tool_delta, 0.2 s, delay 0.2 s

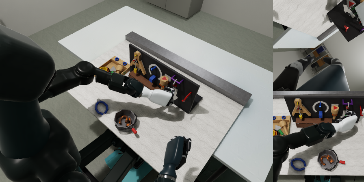R 185 687 307, 66 46 60, -35 -52 78, 22, tips -6 71 200, 0 112 197, -12 80 139, -35 88 135, -57 99 133. L 178 798 619, 59 50 63, 73 0 -69, 17, tips -15 88 186, -7 159 172, 5 111 123, 28 117 119, 51 127 115. Camera 942, 0 77 63, 100 0 0

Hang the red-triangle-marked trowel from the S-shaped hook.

R497502500500500500503t500500500i500500500r500500500 L496499511500504499483t500500500i500501500
